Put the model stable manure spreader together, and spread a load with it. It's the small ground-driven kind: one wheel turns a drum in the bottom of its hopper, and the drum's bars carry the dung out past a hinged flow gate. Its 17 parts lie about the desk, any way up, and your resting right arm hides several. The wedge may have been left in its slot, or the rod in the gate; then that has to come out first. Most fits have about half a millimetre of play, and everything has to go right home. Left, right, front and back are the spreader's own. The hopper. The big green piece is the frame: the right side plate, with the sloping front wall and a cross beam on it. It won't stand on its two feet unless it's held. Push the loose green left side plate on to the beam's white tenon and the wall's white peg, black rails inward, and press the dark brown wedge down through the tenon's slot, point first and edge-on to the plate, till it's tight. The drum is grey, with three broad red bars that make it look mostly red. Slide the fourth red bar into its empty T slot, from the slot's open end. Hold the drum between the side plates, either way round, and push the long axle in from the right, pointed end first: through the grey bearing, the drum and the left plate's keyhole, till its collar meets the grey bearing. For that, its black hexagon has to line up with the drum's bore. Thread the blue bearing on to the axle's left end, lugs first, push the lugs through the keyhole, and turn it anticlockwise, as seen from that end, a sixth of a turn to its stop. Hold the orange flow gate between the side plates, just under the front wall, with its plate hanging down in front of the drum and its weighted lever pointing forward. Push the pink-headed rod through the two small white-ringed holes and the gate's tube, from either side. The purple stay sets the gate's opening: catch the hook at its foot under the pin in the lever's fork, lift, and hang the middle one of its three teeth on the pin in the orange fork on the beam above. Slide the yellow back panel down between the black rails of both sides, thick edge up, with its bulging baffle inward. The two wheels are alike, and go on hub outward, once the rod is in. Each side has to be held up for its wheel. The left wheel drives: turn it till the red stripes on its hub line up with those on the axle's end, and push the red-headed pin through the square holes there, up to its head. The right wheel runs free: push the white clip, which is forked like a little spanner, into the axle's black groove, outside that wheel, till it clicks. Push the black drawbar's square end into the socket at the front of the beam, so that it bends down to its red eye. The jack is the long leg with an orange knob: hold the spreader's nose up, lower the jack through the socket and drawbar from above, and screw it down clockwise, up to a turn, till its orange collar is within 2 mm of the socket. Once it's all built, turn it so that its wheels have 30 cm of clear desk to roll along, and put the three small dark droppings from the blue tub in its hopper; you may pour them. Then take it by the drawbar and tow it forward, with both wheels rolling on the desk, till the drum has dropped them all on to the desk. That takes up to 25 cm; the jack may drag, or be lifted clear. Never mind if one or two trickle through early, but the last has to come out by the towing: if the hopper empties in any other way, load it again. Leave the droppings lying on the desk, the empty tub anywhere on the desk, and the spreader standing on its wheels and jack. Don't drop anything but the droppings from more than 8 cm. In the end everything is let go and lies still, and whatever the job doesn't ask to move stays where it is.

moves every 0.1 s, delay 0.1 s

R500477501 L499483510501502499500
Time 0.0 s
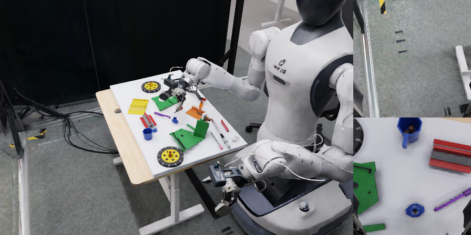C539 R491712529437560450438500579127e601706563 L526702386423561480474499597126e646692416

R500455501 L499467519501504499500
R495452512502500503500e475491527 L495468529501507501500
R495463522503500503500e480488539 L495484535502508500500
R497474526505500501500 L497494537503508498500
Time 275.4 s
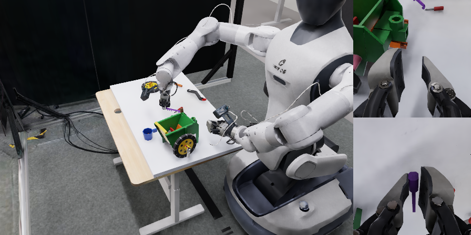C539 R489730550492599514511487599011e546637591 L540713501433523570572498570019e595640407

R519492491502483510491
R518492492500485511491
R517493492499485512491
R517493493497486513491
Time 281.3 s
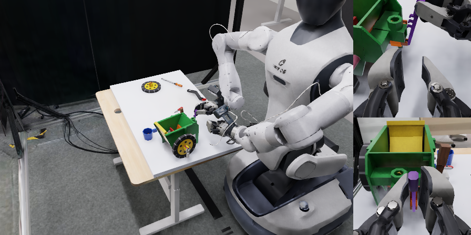C539 R525712518415490448447508584011e570662608 L540713501433523570572498570019e595640407

hold
hold
R500500499
R500500498501501500491
R499499497502501499491
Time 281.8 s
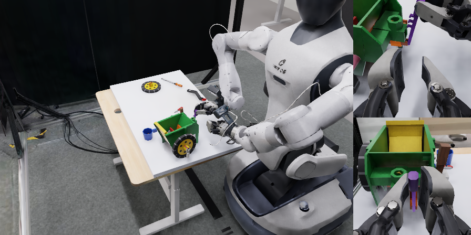C539 R525712518415490448447507585011e570662608 L540713501433523570572498570019e595640407

R498499497502501497491
R497498498502500496491
R496497498503499496491
R496497498503499496491
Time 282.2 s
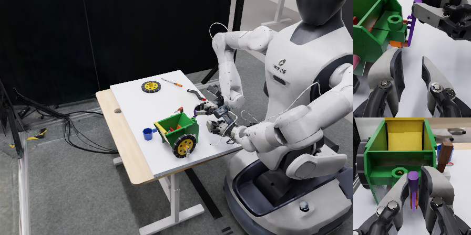C539 R525712517414497448448507585011e570661608 L540713501433523570572498570019e595640407

R496497498503500496491
R498498499
R499498499
hold
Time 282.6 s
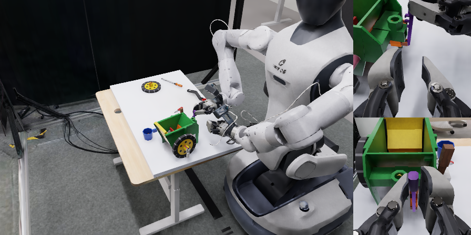C539 R524712516415502448448507585011e570658610 L540713501433523570572498570019e595640407

hold
R498499499501499498491
R496499497503499495491
R495498497504499494491
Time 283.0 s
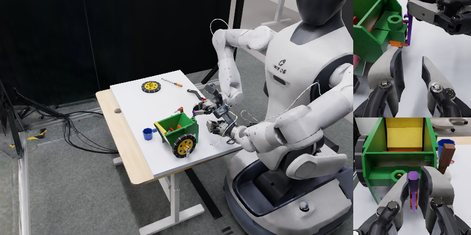C539 R523712516415505448448507585011e570657610 L540713501433523570572498570019e595640407

R494498497504499494491
R494498497504499494491
R494498497504499494491
R496497498502500497491
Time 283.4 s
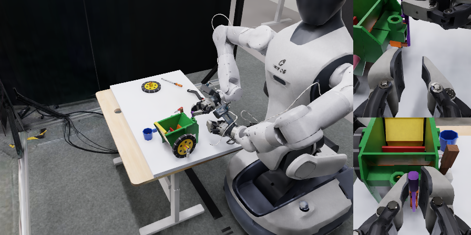C539 R521712515417517447447507585011e571653612 L540713501433523570572498570019e595640407

R498496500
R500499500499500502491
R500501500498500503491
R502504500498500503491
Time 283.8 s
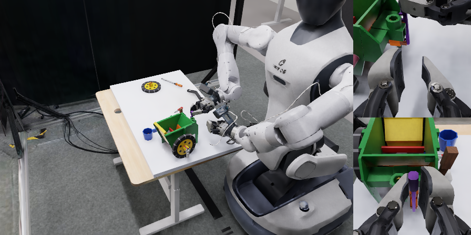C539 R521712515417517447448506585011e571653612 L540713501433523570572498570019e595640407

R503504501498500502491
R502504501
R501503500
R501502500
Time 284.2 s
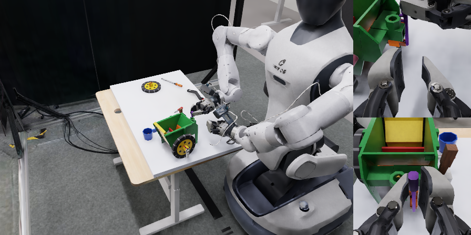C539 R521712515416514447447507585011e570654611 L540713501433523570572498570019e595640407

R501502500
R501502500
R501501500
hold
R501501500
R501501500
R501501500
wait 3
R501501500500500500514
R501501500500500500507
hold
hold
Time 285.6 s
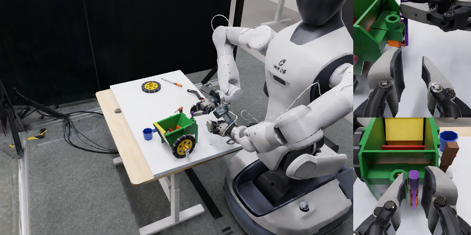C539 R521713515416514447447507585018e571654611 L540713501433523570572498570019e595640407

hold
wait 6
R511498509
R523496518
R521499517
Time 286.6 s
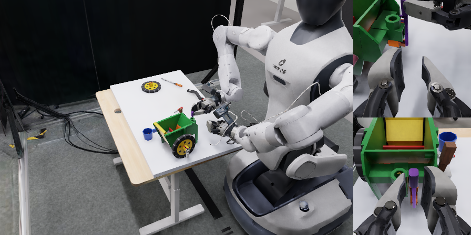C539 R524712517416513447447507585017e571653612 L540713501433523570572498570019e595640407

R508502523501503497500
R498502532500505495500
R496503531500505495500
R493502530501505496500 L497496501495500499500
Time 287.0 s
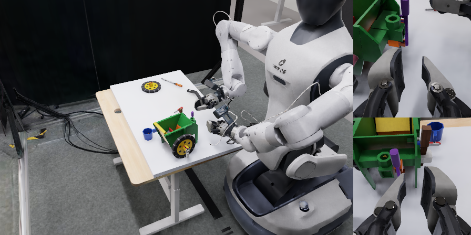C539 R527712527415517451452509587017e575646616 L540713501433523570572498570019e594639407

R490503533501506495500 L494493502489500498500
R490503532501506495500 L493489503489500499500
R489502531500506495500 L494488504490501499500
R487502533500507495500 L494490503489501499500
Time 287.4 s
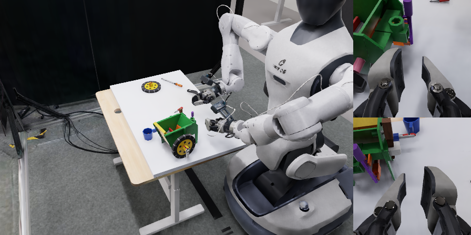C539 R524714540412524458460512591017e579638618 L538712502433534566572505570019e592632409

R485501534501507495500 L492489503489501499500
R484502533501507495507 L493490503489500499500
R483501533501508495507 L492489503489500499500
R484502534500508494505 L493490504489501499500e497480510
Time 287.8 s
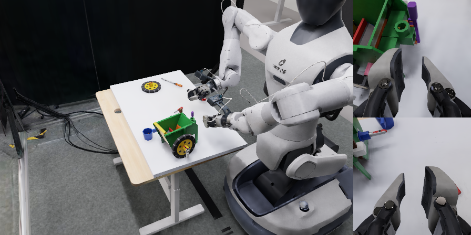C539 R519716553411532468471515595021e583631620 L535709502434547559572515568019e590622413

R489499520500504497500e502487499 L495492503494501500500e499489504
R488499521501505497500e501488499 L495493503494500500500
R486503527500507494500 L494495502490500498500
R482503534501508494500 L491491504489501499500
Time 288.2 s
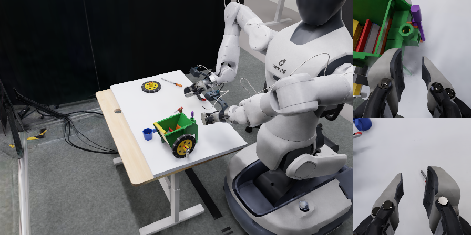C539 R514718564411539476481517597024e585625620 L533707503435555553573522565019e589616417

R487499520501505497500 L493493502494501500500
R487499519500505497505 L493495502494500500500
R484502526500507494505 L492497501490499499500
R479501533501509493500 L489494504489500499500
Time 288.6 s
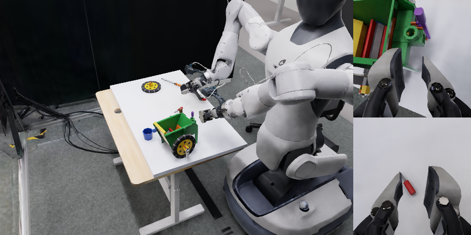C539 R509720574413547484491518598027e587622620 L531706504437562546573529562019e588610422

R485498519500505497500 L492494503494501500500
R485498518500505497500 L491495502494501500500e499496507
R483502526500508494500 L490498501490500499500e499496512
R477500532501510494500 L487496504489500499500
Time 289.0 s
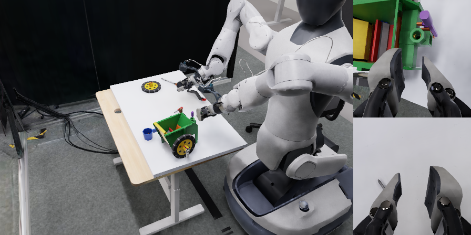C539 R504721584417555493503518598028e588621620 L528705504438569538574535557019e588606428

R485498519501506497500 L492496504494500500500
R484498518500505496506 L490497502494500500500
R482503524500508493506 L489501501490500498500
R476500529501509494500 L486500503489500499500e497504516
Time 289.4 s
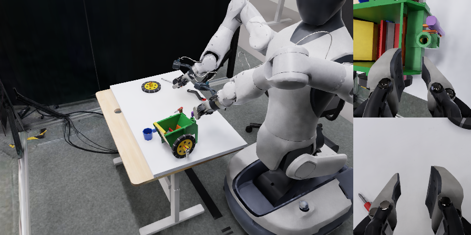C539 R498723594422562502515516597032e589621620 L524705505440574529575541552019e587604435

R476502526500509493500 L484500503489500499500e496509515
R475502528500510492500 L484503504489500498500
R476501524500509494500 L485502505489500499500
R475500523500510494500 L490500503494500500500
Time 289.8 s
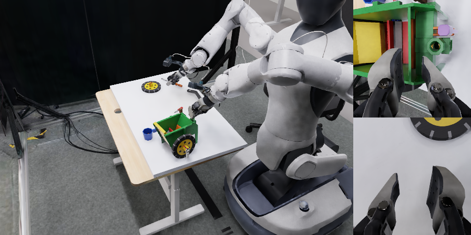C539 R490725606431571513530513594034e586625620 L519706506442580516576547544019e586606442

R474503524500511492500 L495499500e497512492
R475500519500509494500 L499500498e496514485
R475500516500509494500
R476501515500509493500
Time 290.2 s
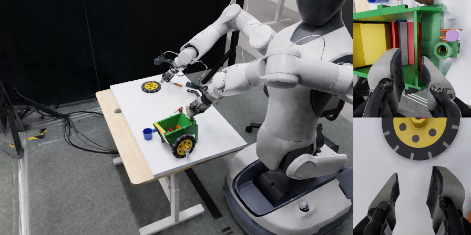C539 R481728616444580523546506589034e580633619 L517706507441580513576549543019e586609442

R477500513500509495500
R484499508500506497500 Le498509491
R486500503499505497500 Le498511490
R487500503499505497500
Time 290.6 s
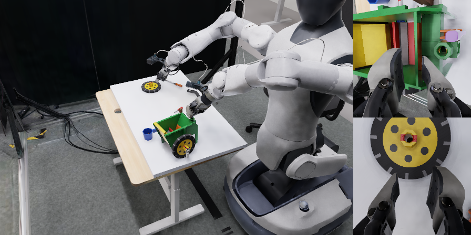C539 R475729620453584529555502584034e574641616 L517706506441580513576549543019e585611440

R487499502499504498500
R489499502500504498500
R490499501500504498500 Le499508493
R491499500499503499500 Le499510492
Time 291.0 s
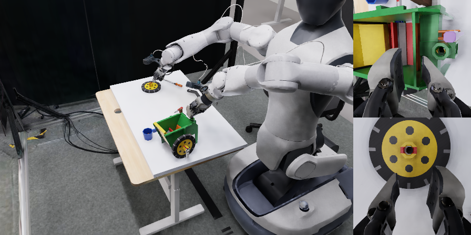C539 R471729621458585531559500581034e570646613 L517706507441580513576549543019e585612439

R492499501499503499500
R492499502500503498500
R493499501
R495498500
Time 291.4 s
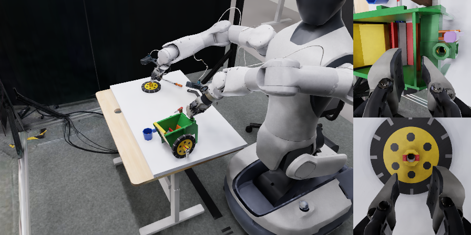C539 R469730622461586533562498579034e567649611 L517706507441580513576549543019e585615437

R498498500 Le500505496
R499499499 Le500505496
hold
hold
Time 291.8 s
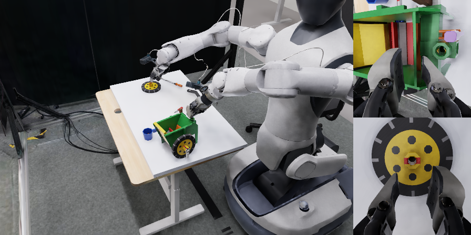C539 R468730622461586533562498578034e566650610 L517706507441580513576549543019e585616437

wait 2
R497506501 L495507501
R494512503 L491513502
R494514504499500499500 L490514502
R495511505 L492511501e499518500
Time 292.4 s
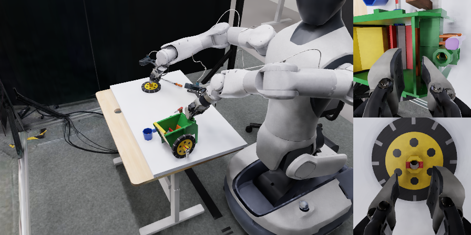C539 R466733622461587532562499579034e565651609 L515709507442580514576548543019e584619438

R498506504 L495507500e499516496
R499505502 L497506501
R498505502 L496505501
R497506502 L495505502
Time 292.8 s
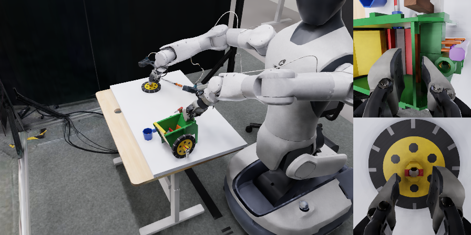C539 R465735623462587531562499578034e563653607 L513712508442580513576548543019e584624438

R497506503 L496506501
R497506502 L495506501e500515498
R497505503 L495506501e501516497
R498502502501499501467 L499504501501499500481
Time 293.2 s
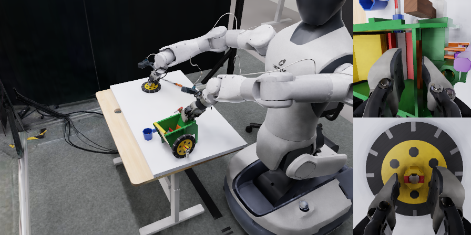C539 R464738624462587531562499578034e562655605 L511714508441580513576549542019e584627438

R500500501501500501467 L500501500501500500481
R501501500500500500479 L500500500500500500492
R501501501500500499478
R501501501500500499478
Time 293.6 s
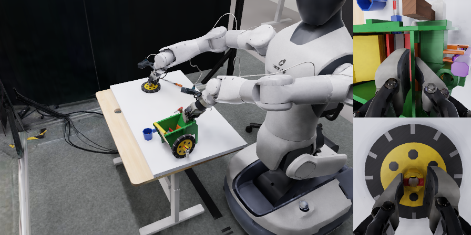C539 R464738624461586532562499579023e562655605 L511715508441580514576549543004e584629438

hold
hold
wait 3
R501486498499500500490 L502498498502502500498
R501471496498499500490 L504495496504503499498
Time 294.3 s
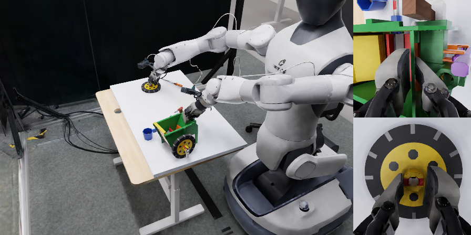C539 R464738624462587531562499579023e562654605 L511715508441580514576549543004e584629438

R498471498 L504496497503503499498
R501476487494497503490 L504496498503503499498
R506478474488495503490 L504495497504503499498e503504483
R505479478490495503490 L504495497504503499498e503506483
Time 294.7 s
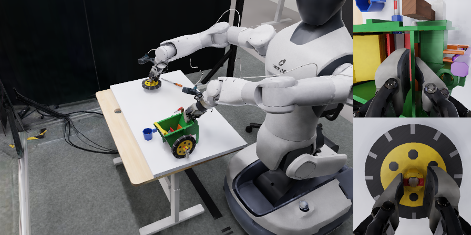C539 R466729619460589523559505580023e566649609 L513714507443580520579546541004e584628432

R506482477489494502490 L505495497504503499498
R508484470486493502490 L505495497504504499498
R506487479490495502490 L504496497503503499498
R507489478490494503490 L504496496504503499498
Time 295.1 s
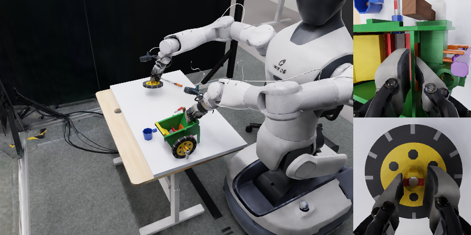C539 R469723608457590504552521583023e571643614 L514712505445579527581543540004e586629426

R508488470487493503490 L505495496504504499498
R508491480491495502490 L503496496503502500498
R508493478490495502490 L504497496503503499498
R509493471486494502490 L504496494504504499498
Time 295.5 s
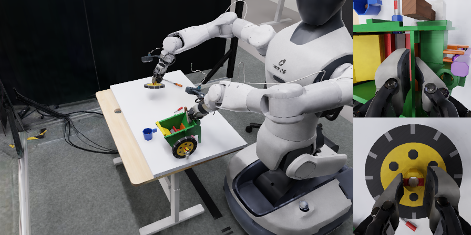C539 R472719598454588485544537582023e575639616 L516711504447578533583540538004e587628421

R507495479490495502490 L503497494503502499498
R508496480491495502490 L504497495503502499498
R510495471487493502490 L505497495503504499498
R508497478490495501490 L504498494502503500498
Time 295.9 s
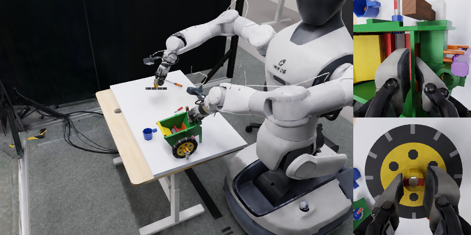C539 R475717587454582466536552577023e577637618 L517709502450577539585537537004e588628417

R508498479490495501490 L505499494502503500498e505503489
R510496471486494502490 L506499494502505500498
R508498479490495501490 L505500495501503500498
R509499479490495501490 L503501497
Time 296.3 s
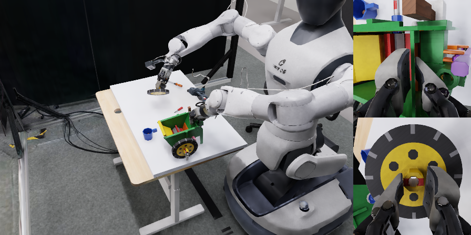C539 R478716576456574449529566570023e577637618 L519708500452576544587536533004e590628413

R509497470486494503490 L501501498
R509501477490495501490 L500501498
R509502476490495501490 L500501498
R509499469486493502490 L500501498
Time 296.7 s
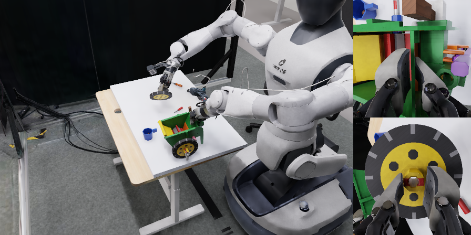C539 R482716566458563435522577560023e576639617 L519708500452576544587537533004e590628412

R509502476489494501490 L501501498
R508503478489495501490 L501501498
R509502471486494502490 L500501498
R508504476490495501490 L500501498
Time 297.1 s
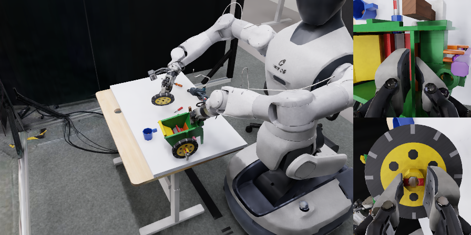C539 R485716555463548421515587547023e573643615 L519708500452576544587537532004e590628412

R508506478490495501490 L500501498
R508504472486494502490 L500501498
R508507476490495501490 L500501498
R507508479490496501490 L500501498
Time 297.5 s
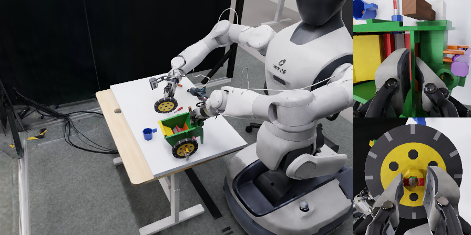C539 R489718544470534411509594532023e570650612 L519708500452576544587537532004e590628412

R506506478489496501490e496528488
R508510477490495501490e497530487
R502504488493498501490
R500502491495500501490
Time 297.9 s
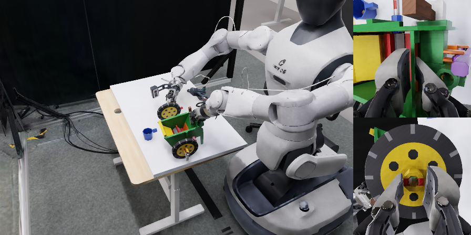C539 R492721536476521405506598520023e568660607 L519708500452576544587537532004e590628412

R501500489496499501490
R503502488496498501490
R501501491497499501490
R499499493497500501490
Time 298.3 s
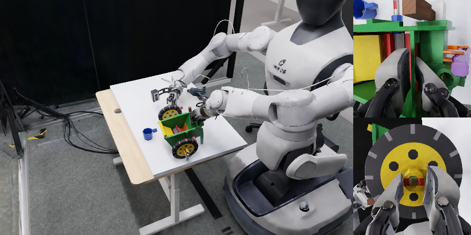C539 R494723532478516404505599515023e567664605 L519708500452576544587537532004e590628412

R500499494
R500499494497500501490
R500500493497499501490
R500500494
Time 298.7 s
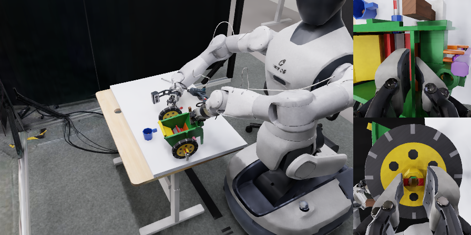C539 R494724529478513403505599512023e566666603 L519708500452576544587537532004e590628412

R499498497
R498496499
R498496499
R497497500
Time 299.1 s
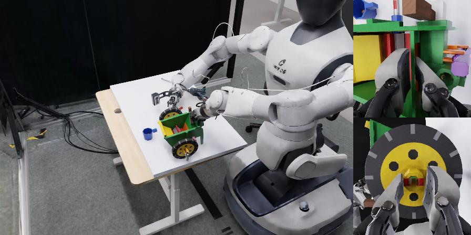C539 R495724528479512403504599511023e566667602 L519708500452576544587537532004e590628412

R497497500
R498497500
R498496500
R498496500
R497497500
R497497500
R498497500
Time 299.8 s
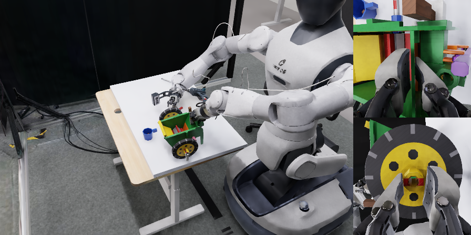C539 R495724528479512403504599512023e566667602 L519708500452576544587537532004e590628412

R498496499
R498496499
R498496500
R498497500
R497497500
R497497500
R498498498
R499498495499501502490
R499498495
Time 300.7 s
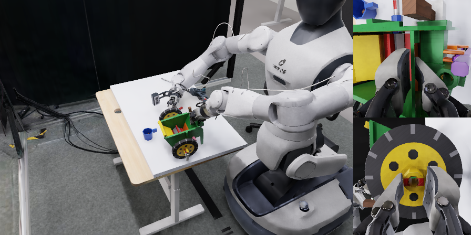C539 R495724528479512403504599511023e566667602 L519708500452576544587537532004e590628412

R500499497
hold
R499498500
R499498500
hold
R499498500
R499498500
R499499501
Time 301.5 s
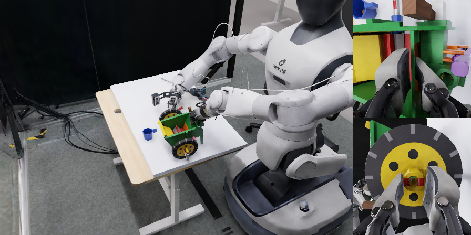C539 R495724526478511403503599511023e566667602 L519708500452576544587537532004e590628412

R498499501
R498499501
hold
hold
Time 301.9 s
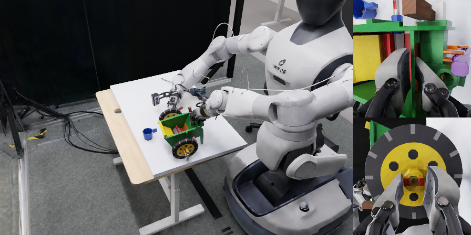C539 R495724527478511403503599511023e566667602 L519708500452576544587537532004e590628412

R500498499
R499498499499500501490
R499498499499500502490
R499498499499500503490
R500499499499499503490
R501500497
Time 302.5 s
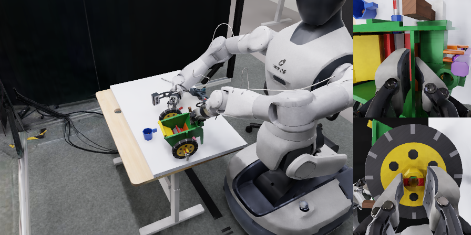C539 R495724526478509403500600510023e566668602 L519708500452576544587537532004e590628412

R500499496499500501490
R501499495
R501500494
R502500495
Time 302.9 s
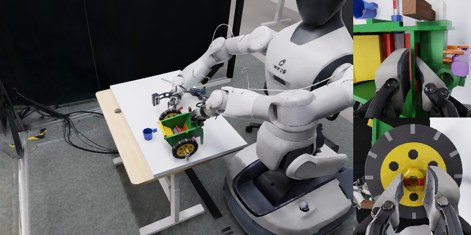C539 R495724525478508403498600509023e566668601 L519708500452576544587537532004e590628412

R502500495
R503501494
R502501496
R501500498
